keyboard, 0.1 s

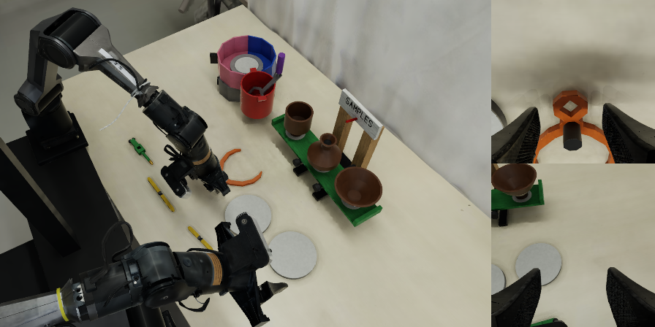R 44 655 242, 69 67 27, 36 0 -93, 56. L -78 839 534, 16 98 13, -61 -1 80, 54. Camera 870, 1 82 57, 100 -1 0

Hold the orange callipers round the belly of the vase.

L> d1 f2
